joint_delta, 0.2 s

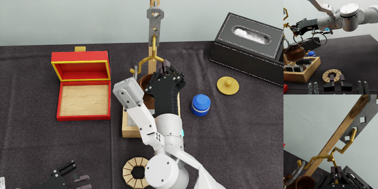R joints 35 19 -64 -91 16 30 -54, 587 -34 215, 100 1 2, 0 -81 59, 5. L joints -34 58 82 -76 -59 -55 -43, 358 136 90, 28 -96 3, -95 -28 -14, 13. Camera 89 13 838, 56 0 -83, 1 -100 0

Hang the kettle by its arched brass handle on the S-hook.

R500500501500500500501515 L500500500500500500500499
